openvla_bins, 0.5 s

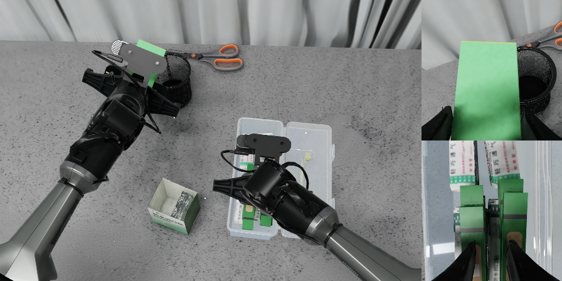R 93 95 841, 5 12 99, 99 10 -7, 24. L -133 -115 828, 2 -47 88, 93 34 16, 55. Camera 859, -2 -45 -89

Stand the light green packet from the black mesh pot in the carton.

127 116 101 163 134 126 60 121 150 97 166 98 179 126
